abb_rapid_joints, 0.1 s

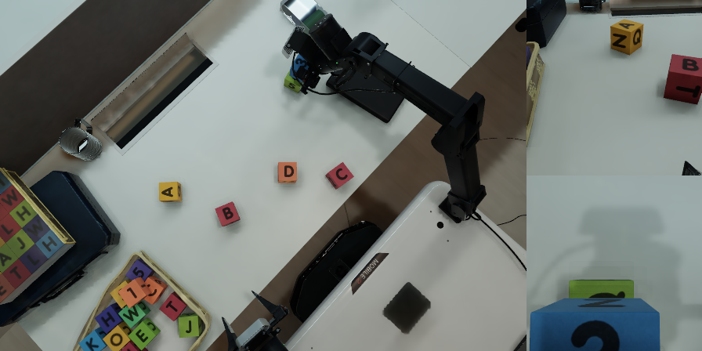R joints 3 127 118 -50 -5 -11, 552 -257 109, 48 13 -87, 26 -97 0, 42. L joints -1 3 1 -10 4 3, 241 288 111, 96 -8 -25, -8 -100 -2, 88. Camera 321 131 1059, 11 -11 -99, -71 -70 0
T_ROB_R: MoveAbsJ [3.4,126.7,117.7,-50.0,-5.5,-10.8], vmax, fine, tool0;
T_ROB_R: g_MoveTo 42.4;
T_ROB_L: MoveAbsJ [-0.8,3.3,1.4,-9.9,3.8,2.6], vmax, fine, tool0;
T_ROB_L: g_MoveTo 87.8;

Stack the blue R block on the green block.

T_ROB_R: MoveAbsJ [3.8,130.1,119.3,-48.6,-5.0,-10.5], vmax, fine, tool0;
T_ROB_R: g_MoveTo 0.0;
